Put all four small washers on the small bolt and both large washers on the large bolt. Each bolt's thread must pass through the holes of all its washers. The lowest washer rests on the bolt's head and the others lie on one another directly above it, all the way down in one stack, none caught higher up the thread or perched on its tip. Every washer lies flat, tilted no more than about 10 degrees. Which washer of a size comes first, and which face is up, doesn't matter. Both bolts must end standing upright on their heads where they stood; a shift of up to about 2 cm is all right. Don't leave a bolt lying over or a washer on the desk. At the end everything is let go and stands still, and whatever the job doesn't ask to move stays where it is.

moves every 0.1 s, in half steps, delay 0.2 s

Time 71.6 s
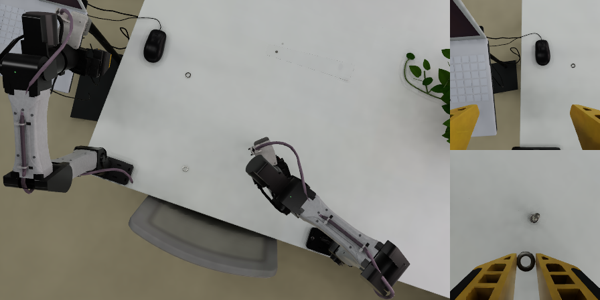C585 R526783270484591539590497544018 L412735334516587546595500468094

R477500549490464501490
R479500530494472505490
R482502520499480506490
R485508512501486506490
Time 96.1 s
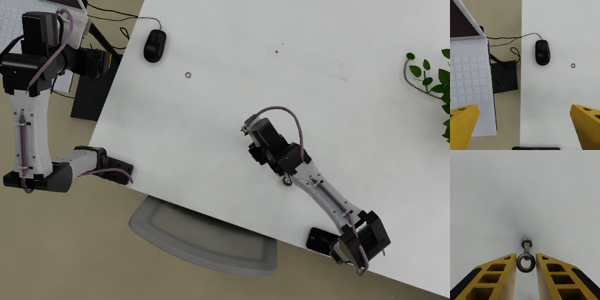C585 R524792280478594527578500562018 L412735334516587546595500468094

hold
hold
hold
R500502502
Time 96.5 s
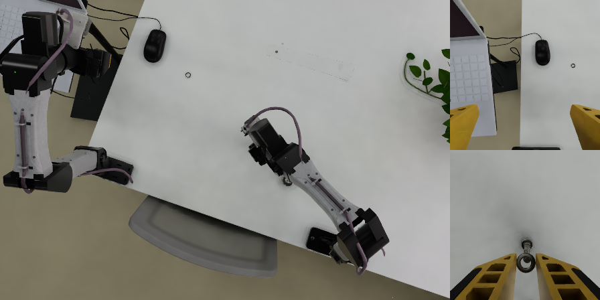C585 R524793280478594527578500562018 L412735334516587546595500468094

R502504500
R504508500
R504510500
R504510498
R506512495
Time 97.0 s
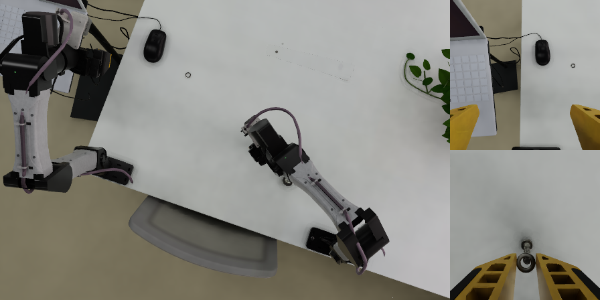C585 R524794280478594527578500562018 L412735334516587546595500468094

R507510493
R505506493498500498490
R504502496
hold
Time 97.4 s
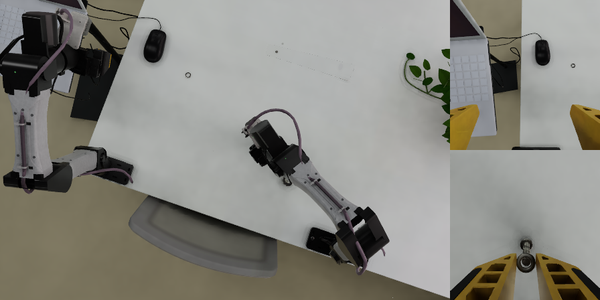C585 R525796279479594527578500562018 L412735334516587546595500468094

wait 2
R502504498
R502510496498500498490
R504514496496500496490
R502516498
R502512498
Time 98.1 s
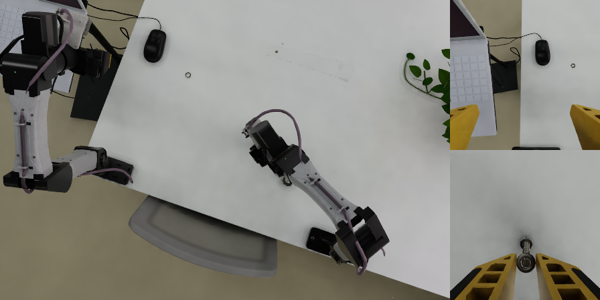C585 R525797279480595526578500562018 L412735334516587546595500468094

R500506500
R500502500
hold
R500504500
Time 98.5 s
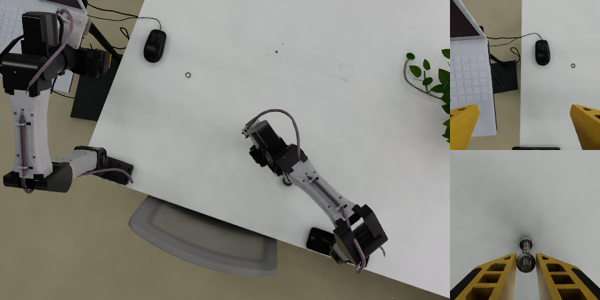C585 R525798279480595525578500562018 L412735334516587546595500468094

R500506500502500502490
R498512500
R500516500504500504490
R498516502504500504490
R500512498
R498508500504500502490
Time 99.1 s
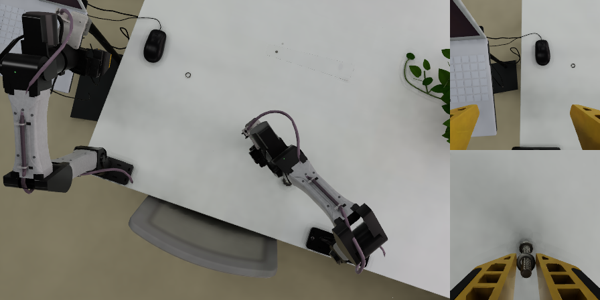C585 R525801279479594527579500562018 L412735334516587546595500468094

R498510502504500504490
R498514500504500504490
R500512500
R498512500504500504490
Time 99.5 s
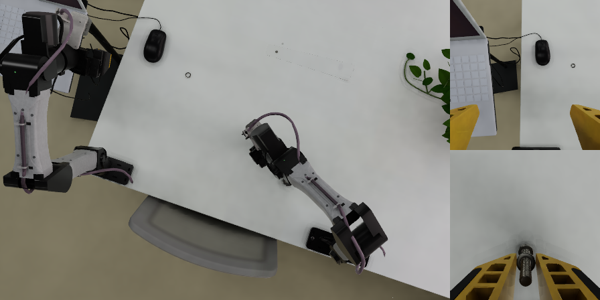C585 R525803279477593529579500562018 L412735334516587546595500468094

R498512500507500505490
R500512498
R500504498
R498496500
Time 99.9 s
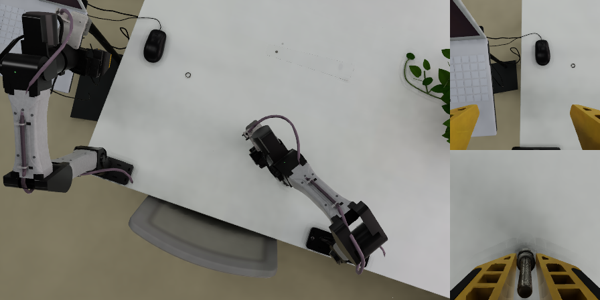C585 R525806279476592531579500562018 L412735334516587546595500468094

R496494502
R496494502
R496494502
R496494502
R498494500
